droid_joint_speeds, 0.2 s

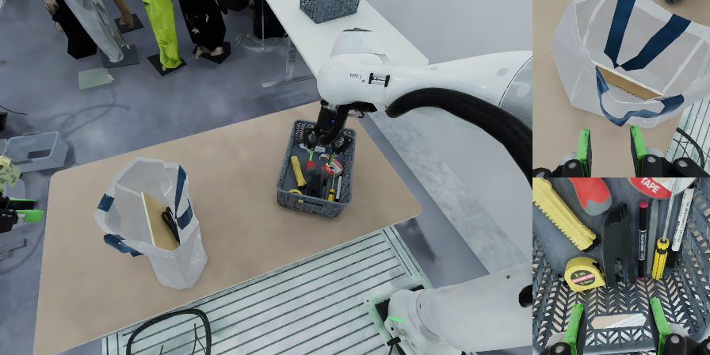R joints -8 5 16 -114 13 102 40, 488 -287 146, -27 20 -94, -59 -81 -1, 49. L joints -47 -39 47 -125 -7 111 53, 467 381 339, 17 -57 -81, -85 -51 17, 33. Camera 133 20 774, 48 -17 -86, -35 -94 -1

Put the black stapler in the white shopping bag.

[-0.02, 0.02, -0.03, -0.03, 0.00, 0.04, -0.02, 0.41, 0.00, 0.00, 0.00, 0.00, 0.00, 0.00, 0.00, 0.60]
